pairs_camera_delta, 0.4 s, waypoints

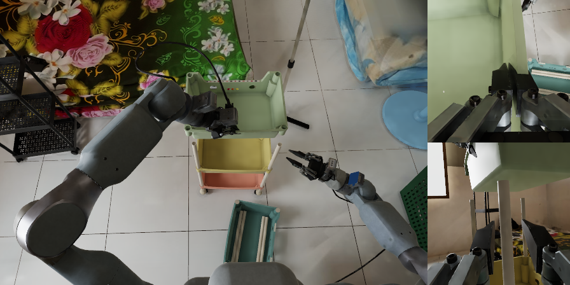R 268 44 1043, -89 -45 -11, 38 -84 38, 29. L 77 -31 920, 65 23 72, 0 95 -31, 3. Camera 1532, -2 -42 -91

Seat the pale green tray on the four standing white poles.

R: position x=+0 y=+0 z=+0 grip=+1 | L: position x=+12 y=+0 z=-1 rotation rx=+0.1 ry=+0.8 rz=+1.4 grip=-3
